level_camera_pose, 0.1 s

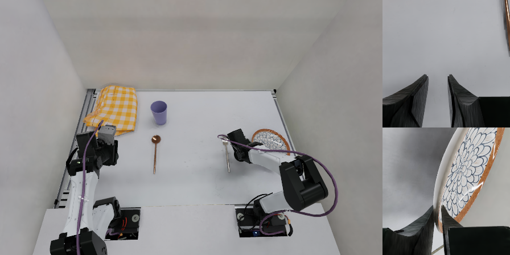R 342 884 464, 53 67 51, 57 -73 37, 8. L -312 812 416, 11 71 70, 99 0 -15, 26. Camera 950, 2 82 57, 100 -2 0
R585721366553567551557427537008 L422703354511571570599500485026

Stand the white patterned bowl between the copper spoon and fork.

R586721366554567551557426537000
